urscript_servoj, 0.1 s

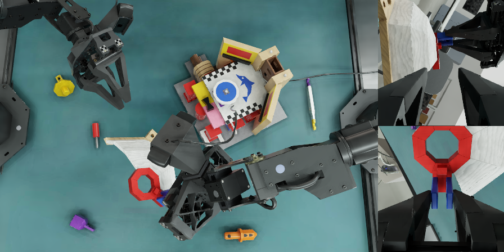R joints 20 10 1 -8 43 59, -158 30 198, -10 56 -82, 78 -47 -42, 21. L joints 40 -1 40 -78 82 14, 18 122 207, -78 -59 -22, 11 -48 87, 29. Camera -158 14 784, 21 -3 -98, 0 -100 3
servoj([0.3406, 0.1669, 0.0242, -0.1477, 0.7539, 1.0335]) # right
rq_move(181) # right
servoj([0.6935, -0.0175, 0.7039, -1.3699, 1.4363, 0.2357]) # left
rq_move(150) # left

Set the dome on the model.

servoj([0.3205, 0.2112, -0.0832, -0.1016, 0.8189, 1.2858]) # right
rq_move(255) # right
rq_move(148) # left
